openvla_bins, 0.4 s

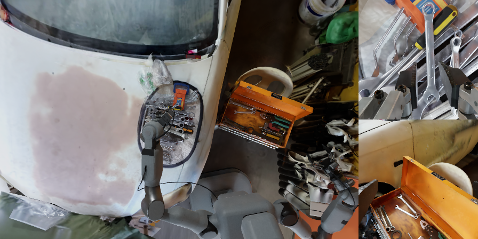R 758 162 1353, -49 -82 30, 86 -51 3, 100. L -74 -37 1372, 13 -30 94, 65 74 14, 24. Camera 1492, 0 -5 -100

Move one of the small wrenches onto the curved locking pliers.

128 128 128 128 128 128 255 133 124 148 126 129 129 59
